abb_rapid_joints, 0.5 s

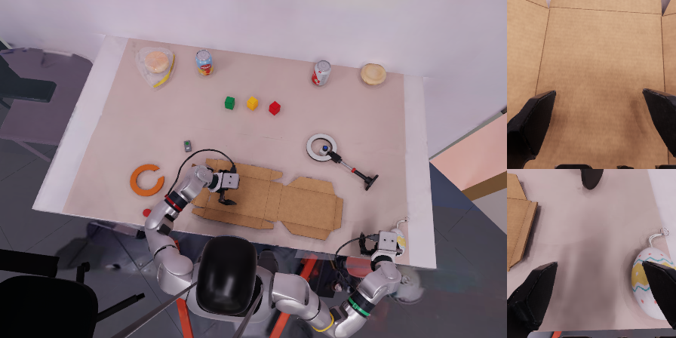R joints 20 -47 -56 -7 18 47 54, 190 -433 73, 77 -10 -63, -3 -99 11, 83. L joints -53 42 -41 11 -15 27 -68, 307 38 26, -1 -67 -74, -100 0 1, 84. Camera 2 -39 1057, 36 2 -93, 10 -99 2
T_ROB_R: MoveAbsJ [19.8,-47.3,-55.6,-6.9,18.1,46.7,53.5], vmax, fine, tool0;
T_ROB_R: g_MoveTo 83.3;
T_ROB_L: MoveAbsJ [-53.3,42.1,-40.7,11.2,-15.1,26.9,-67.9], vmax, fine, tool0;
T_ROB_L: g_MoveTo 83.8;

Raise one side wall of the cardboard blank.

T_ROB_R: MoveAbsJ [18.9,-46.3,-49.1,-21.8,20.2,51.9,51.4], vmax, fine, tool0;
T_ROB_R: g_MoveTo 83.8;
T_ROB_L: MoveAbsJ [-53.4,41.6,-41.0,10.9,-14.9,26.9,-67.6], vmax, fine, tool0;
